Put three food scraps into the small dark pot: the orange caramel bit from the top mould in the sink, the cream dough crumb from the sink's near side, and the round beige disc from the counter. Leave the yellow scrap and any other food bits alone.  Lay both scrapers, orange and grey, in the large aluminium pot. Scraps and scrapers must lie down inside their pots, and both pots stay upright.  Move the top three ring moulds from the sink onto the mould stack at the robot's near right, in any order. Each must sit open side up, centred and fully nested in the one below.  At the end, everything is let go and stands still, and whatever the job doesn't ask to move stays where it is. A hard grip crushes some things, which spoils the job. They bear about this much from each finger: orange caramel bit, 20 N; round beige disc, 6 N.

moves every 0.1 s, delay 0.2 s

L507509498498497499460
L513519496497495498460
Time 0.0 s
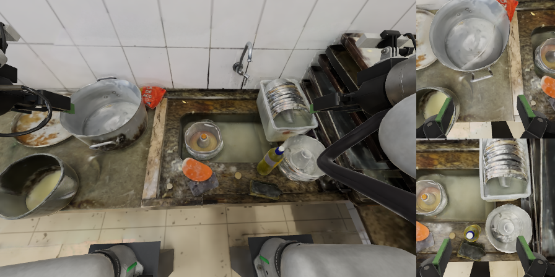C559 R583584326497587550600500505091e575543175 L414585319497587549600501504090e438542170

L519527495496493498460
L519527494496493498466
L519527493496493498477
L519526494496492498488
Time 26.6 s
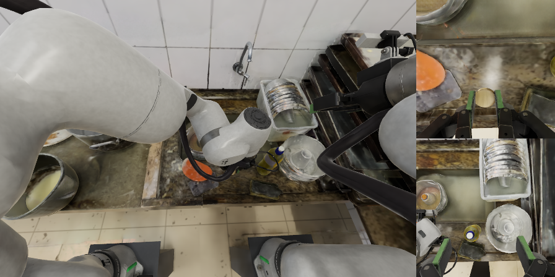C559 R583584326497587550600500505091e575543175 L533665313500600500600500504032e450528270

L476474496
L476474496
L476475496
L476475496
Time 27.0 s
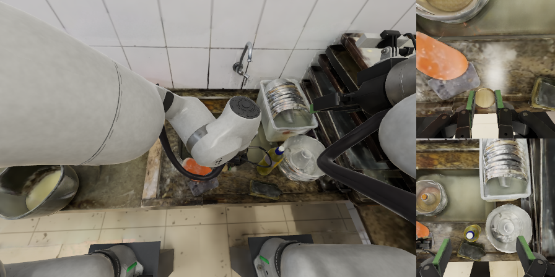C559 R583584326497587550600500505091e575543175 L523655312500600500600500504032e447521254

L476475496
L477475496
L476476496
L476476496
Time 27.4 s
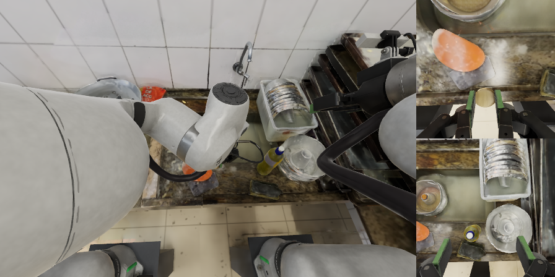C559 R583584326497587550600500505091e575543175 L513644311500600500600500504032e450518231

L476476497
L486485498
L496496498
L502502499
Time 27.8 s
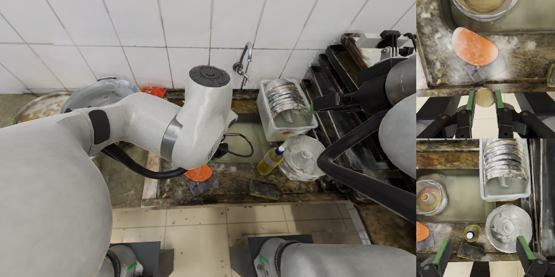C559 R583584326497587550600500505091e575543175 L504635310500600500600500504032e450519217

hold
hold
hold
L487500499
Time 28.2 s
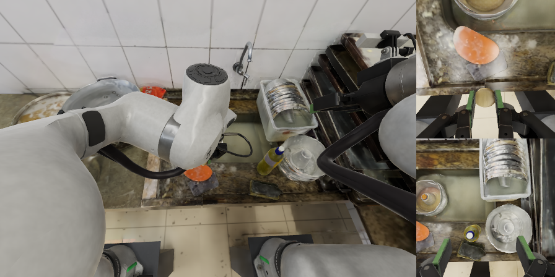C559 R583584326497587550600500505091e575543175 L504634309500600500600500504032e449519215

L474500498
L464500496500501500500
L465499494
L467499494500502500500
L466499495
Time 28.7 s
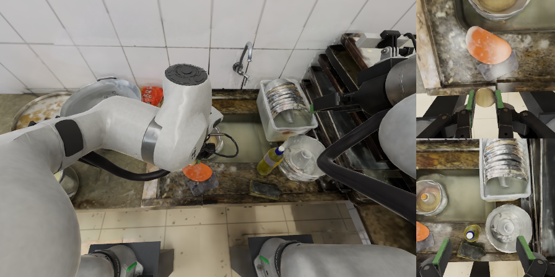C559 R583584326497587550600500505091e575543175 L493635309499600500600501503032e448520210

L466500494
L465500495500501499500
L465500495
L466499495500502499500
